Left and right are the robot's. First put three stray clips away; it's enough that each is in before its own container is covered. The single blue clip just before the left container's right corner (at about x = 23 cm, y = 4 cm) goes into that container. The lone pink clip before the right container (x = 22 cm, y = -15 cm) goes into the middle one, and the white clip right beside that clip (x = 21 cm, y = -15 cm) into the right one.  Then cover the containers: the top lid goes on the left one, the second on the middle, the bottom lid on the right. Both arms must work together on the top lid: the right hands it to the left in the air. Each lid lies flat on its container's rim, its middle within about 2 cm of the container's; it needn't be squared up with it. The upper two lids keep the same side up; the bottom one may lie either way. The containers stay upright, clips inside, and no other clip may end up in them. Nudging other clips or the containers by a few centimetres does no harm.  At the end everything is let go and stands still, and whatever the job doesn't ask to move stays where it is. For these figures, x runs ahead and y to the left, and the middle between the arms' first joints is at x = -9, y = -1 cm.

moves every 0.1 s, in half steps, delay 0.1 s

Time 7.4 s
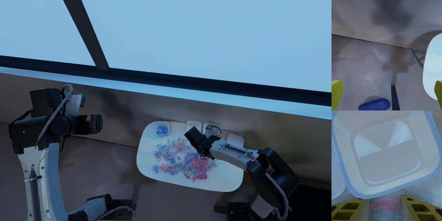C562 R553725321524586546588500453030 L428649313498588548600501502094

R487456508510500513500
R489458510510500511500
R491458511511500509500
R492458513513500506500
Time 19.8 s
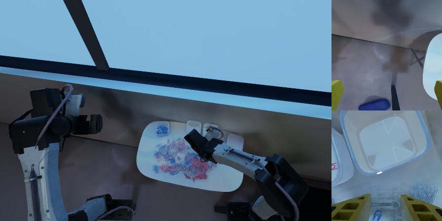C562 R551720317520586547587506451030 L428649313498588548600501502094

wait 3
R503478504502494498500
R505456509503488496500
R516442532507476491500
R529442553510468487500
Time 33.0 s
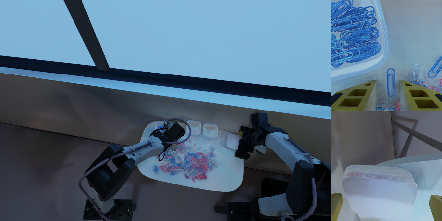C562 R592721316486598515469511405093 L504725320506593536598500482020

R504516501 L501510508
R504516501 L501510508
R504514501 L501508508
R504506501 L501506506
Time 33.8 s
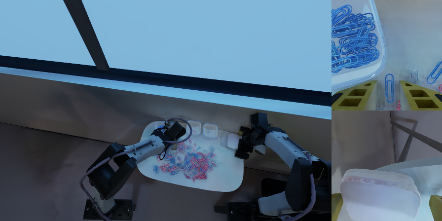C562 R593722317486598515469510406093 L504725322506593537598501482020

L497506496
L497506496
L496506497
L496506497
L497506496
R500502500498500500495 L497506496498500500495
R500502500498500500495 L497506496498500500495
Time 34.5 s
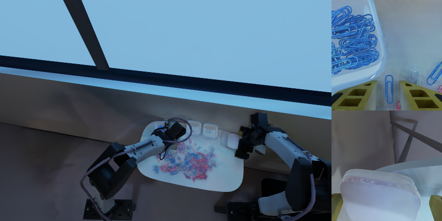C562 R593722317486598515469510406092 L505725322506593537598501482018

R498502498500500500494 L495506495498500500494
R498502498500500500494 L495506495498500500494
R497502496498498500494 L493506495496500503495
R497502494498498500494 L493506495496500503495
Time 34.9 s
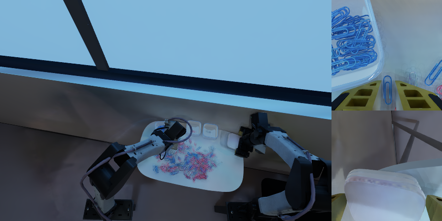C562 R593722318487598516468511406083 L505725322507593537598500482010

R497502494498500500494 L493506495498500502495
R497502494498500500494 L494506497498500502495
R499502494498500500494 L491506495498500502495
R499502494498500500495 L493506495498500502495
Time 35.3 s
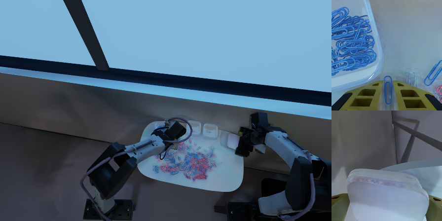C562 R593722318487598516468511406077 L505725322507593537598500482007

R499502494498500500494 L491506495498500502507
R499504496498500500494 L493506495
R499504496498500500494 L493506495
R497504494 L493506495
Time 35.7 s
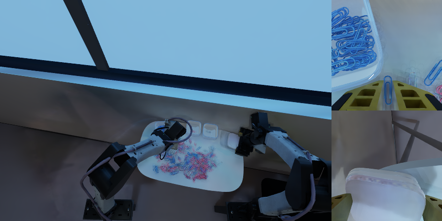C562 R593722318487598516468511406071 L505725322507593537598500482007

R497504494 L493506495
R499504494 L493506495
R499504496 L493506495
R499496496 L496492499500498500500
R499488494 L498480500504498497500
R499466496 L501466504505500493500
R497446496 L503454508509500491500
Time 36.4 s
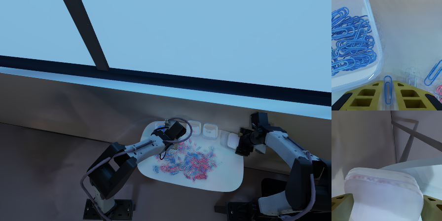C562 R593722316486598513468508405069 L505725322507593537598500482007

R499450506 L503454506509500493500
R501454526514500500500 L506456503509500493500
R503454538520500499500 L510456503509500491500
R501456536520500499500 L510456503509500491500
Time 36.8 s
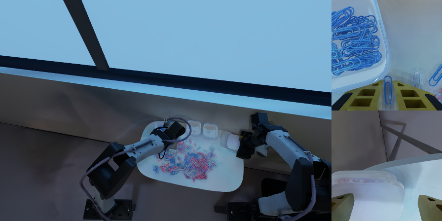C562 R593721313486599506468501405069 L504725322506593537598501482007

R501456536520500499500 L510456503509500491500
R501456534520500499500 L510456503509500491500
R500462530516500500500 L513456506509500491500
R500478518510500501500 L513464506507500493500
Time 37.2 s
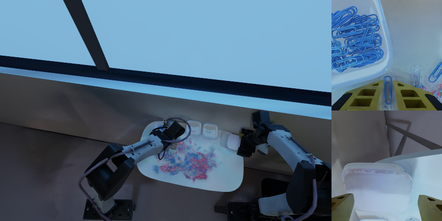C562 R593716316487598513469508405069 L504722322508592538598499482007

R499494508 L511480505505500495500
L508490503
L506494503
L506494503
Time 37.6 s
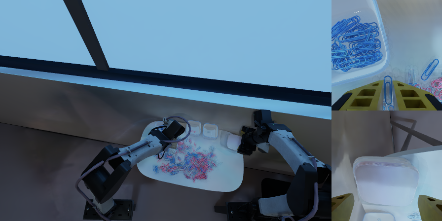C562 R593715317487598514469509406069 L504720322508591540598499482007

L504494503
L504494503
L506494503
L504496503
L504498503
L504498501
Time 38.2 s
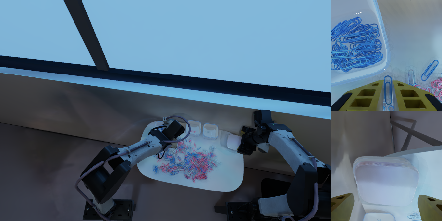C562 R593715317487598514468509406069 L504720323509591540599498483007

L504498501
hold
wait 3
R500504500496502501526
R498508500492502503526
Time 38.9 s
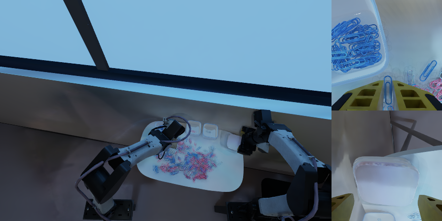C562 R593715317487598514468509406081 L505720323509591540598498483007

R498514500494502501513
R498520502498500500500
R499530496494500501500
R501536494492502501500
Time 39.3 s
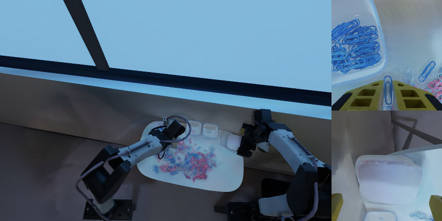C562 R593715319486598516468511406093 L505719323509591540598498483007

R500542486488502502500
R498542484488502502500
R498544482488502502500
R499540480488500502500
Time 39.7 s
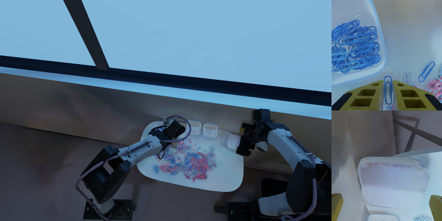C562 R593717319486598516468511406093 L505719323509591541598498483007

R499538480488500502500
R500536482490500501500
R500534482490500501500
R499534480490500501500
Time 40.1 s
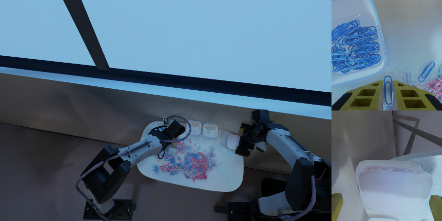C562 R593719319486598515468510406093 L505719323509591541598498483007

R499530480490500501500
R499530480490500499500
R499528480490500499500
R499528480490500499500
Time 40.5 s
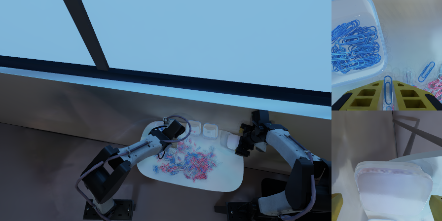C562 R593720319486598515468510406093 L505719323509591541598498483007

R500522484490500501500
R499512492
R499504496
hold
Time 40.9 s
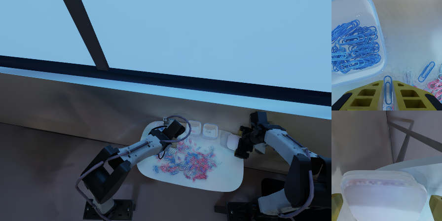C562 R593723317485598511468506406093 L505719323509591541598498483007

hold
R502500498500500500495
R502500498500500500495
R502500498500500500494
R502500500500500500494
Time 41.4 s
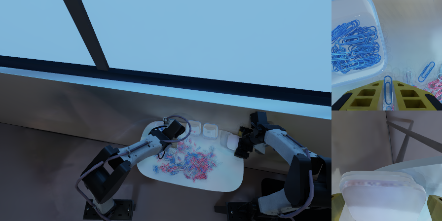C562 R593723317485598511468505406087 L505719323509591541598498483007

R502498500500500500494
R500498500500500500494
R500498502500500500494
R500498502502500500494
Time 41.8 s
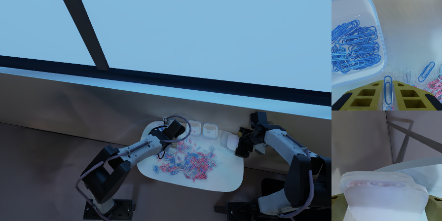C562 R593723317485598511467505406080 L505719323509591541598498483007

R500498502502500500494
R500500500500500500495
R500498500500500500495
R500498500500500500507
hold
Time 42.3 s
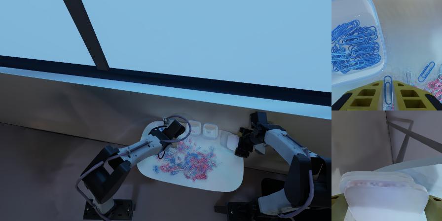C562 R593723317485598511467505406079 L505719323509591541598498483007

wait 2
R500490502
R500482502
R501462504
R501440508
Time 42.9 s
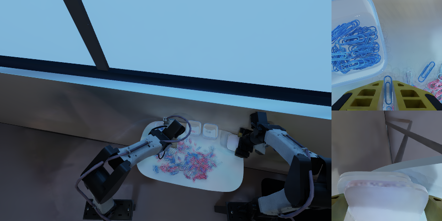C562 R593723314485599507467502405079 L505719323509591541598498483007

R503442522510500499500
R502454532516500498500
R501472524512500498500
R500480518508500499500
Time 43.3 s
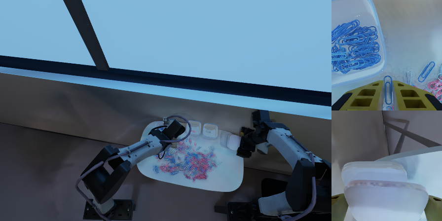C562 R593718315485599508468503405079 L505719323509591541598498483007

R500480516508500499500
R500480518508500499500
R500482516508500499500
R500488512
R501494504
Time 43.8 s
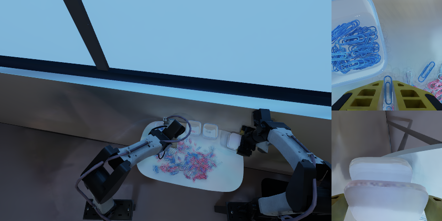C562 R593716317485598511468506406079 L505719323509591541598498483007

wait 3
L498488502500508500500
L497476504502516500500
L491456511504530499500
L490438515506540499500
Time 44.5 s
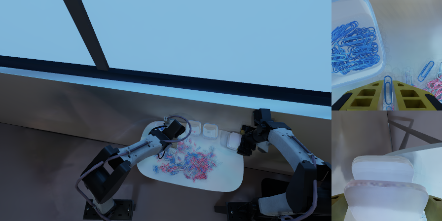C562 R593715317485598512468506406079 L505719323510591540597499477007

L480436531510546497500
L477446539511550494500
L472468544510552497500
L472482546510554497500
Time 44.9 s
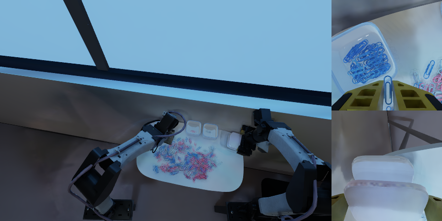C562 R593715317485598512468506406079 L500712329518590541591500459007

L478494543510552497500
L483504539508548497500
L496524527504536497500
L506544517500526498500
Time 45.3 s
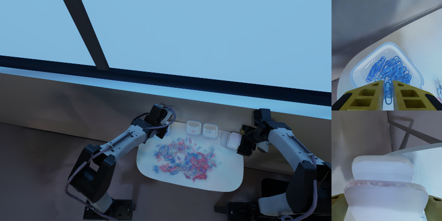C562 R593715317485598512468506406079 L496711337527587541581502442007

R478494499500490500500 L509544507498518498500
R457488498500478500500 L504534501496510499500
R435480499500464500500 L500520498496506499500
R425476498500456500500 L498518498496504499500
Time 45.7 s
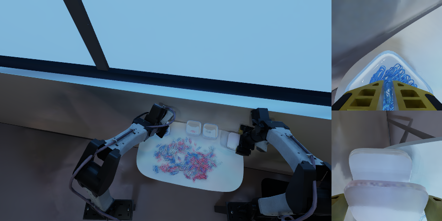C562 R588714317485598510475506403079 L498716338530587540578502437007

R421476497500452500500 L498514498496504499514
R419480497500450502500 L498512498496504499510
R419486495500450502500 L498508498
R418494493498450502500 L496506499
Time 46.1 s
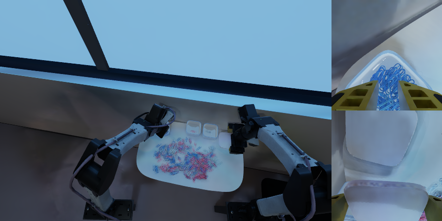C562 R575708317483598508500508400079 L498716338529587539578502437017

R416502491496450501500 L496494497
R416508489494450501500 L493480495
R418512489492448501500 L490454487
R418512489492448501500 L489426481503502494500
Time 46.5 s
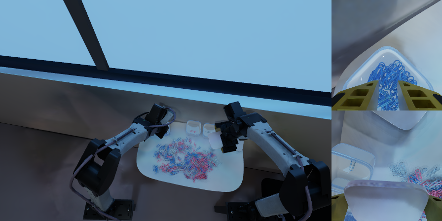C562 R562705316482598505526509404079 L497716336527589536577502437017

R424514490492452501500 L505416465514502486521
R430516489494456501500 L523420448523502479521
R442516490494462501500 L525452428519500479511
R442516488492462499500 L522488410512496482523
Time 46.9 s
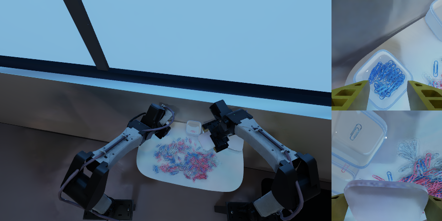C562 R551705316482598501547510412079 L501702331537581546576503435038

R438516488492462499500 L518498411514492482523
R442518490492464501500 L511500420512490484511
R442518488492464501500 L512496422514488484521
R440518488492462499500 L512498424516486484521
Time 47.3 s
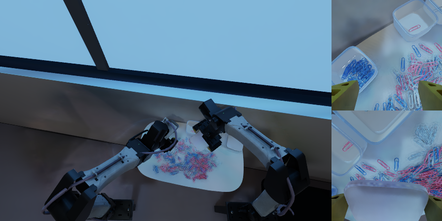C562 R543704316483598498562509422079 L507699318545571554576502435071

R442518488492464499500 L509502430514486484511
R448520489492468499500 L511506444512484486512
R458520489492472499500 L511510460511484488511
R462520489494476499500 L512512466511486490505
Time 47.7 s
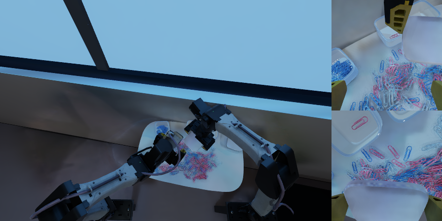C562 R535703315484599495573508432079 L514697308550560562577501437092

R468522488494480499500 L504514473507486493500
R474524487492484499500 L501520480505488495500
R480524489492486499500 L498526486502490498500
R483524490492488499500 L497534490500492502500
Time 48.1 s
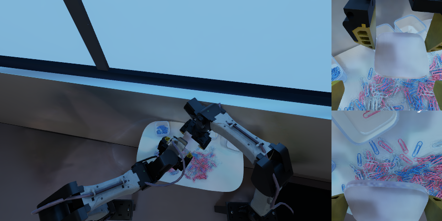C562 R531702315484599494578509438079 L519694305552552568579499439092

R484524488492490499500 L495538491499492504500
R482524488490490497500 L495536491499494504500
R484526488490490497500 L497532490500494502500
R483526490492490499500 L499530490
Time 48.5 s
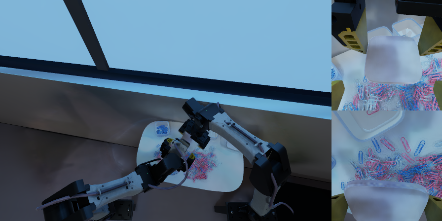C562 R530702315484599494580509441079 L521695304552549570580500441092

R486526488492492499500 L493534491499496504500
R488524489492494499500 L487532494497496506500
R488526489492494499500 L483528496497496504500
R490526489492496499500 L483528496497498504500
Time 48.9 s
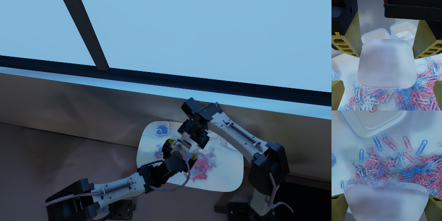C562 R530702315484599494581509442079 L522695304551549571581500441092

R490526489490496499500 L485528494497498504500
R492522489492496499500 L485530494495498507500
R495512495 L485526496495498507500
R496502499 L492518497
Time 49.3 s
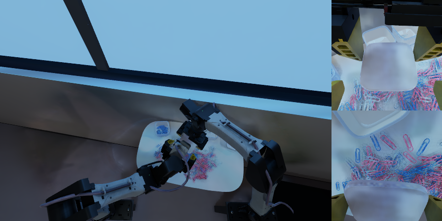C562 R529705314485598490582506443079 L521697304551549571581500442092

R498500500 L494512497
L496508499
L496504499
hold
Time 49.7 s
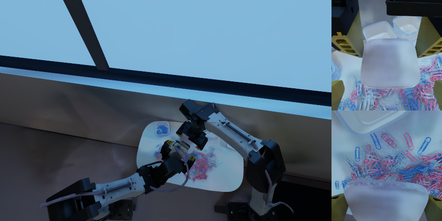C562 R528705314485598489582507444079 L521699303550551570581501442092

hold
hold
hold
L506502513502498498500
L511508525502496498500
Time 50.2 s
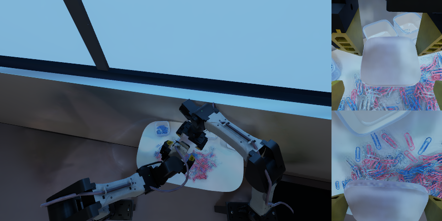C562 R528705314485598489582507444079 L520699303549552570581501442092

L511506523
L516500526504496497500
L522486529507496493500
L524484531507496493500
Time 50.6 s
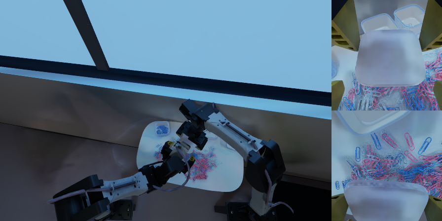C562 R528705314485598489582507444079 L521704304548553570582502443092

L525478533507496491500
L527474535507496491500
L525476535507498491500
L522474529505498491500
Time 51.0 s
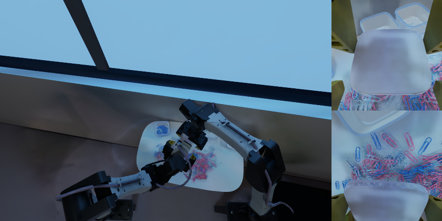C562 R528705314485598489582507444079 L523706306547553571583502444092

L520472528505500493500
L524472525505500491500
L523476523505500493500
L521478519505502493500
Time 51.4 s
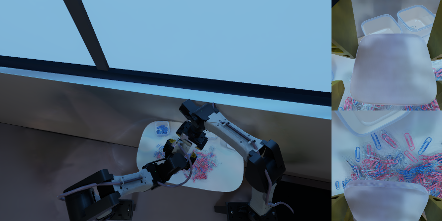C562 R528705314485598489582507444079 L523707308546553571583502445092

L521472519505502491495
L521470519507502491495
L521470517505502493494
L519472518505502493494
